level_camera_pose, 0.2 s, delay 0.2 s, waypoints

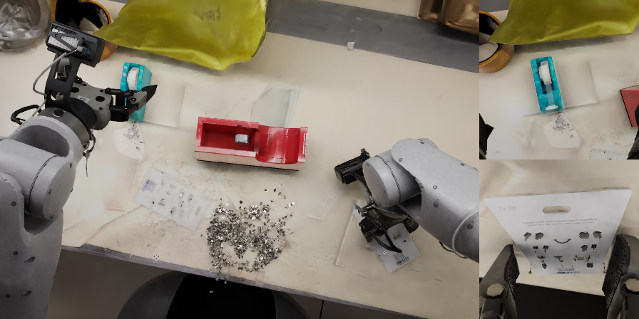R 278 916 22, 14 94 -32, 91 0 41, 72. L -195 711 260, 26 60 76, 94 1 -33, 121. Camera 926, 0 99 17, 100 0 0
R570729256514594468591500541072 L451678315526560576594501467121

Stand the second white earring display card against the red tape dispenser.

R570729256515594468591500541061
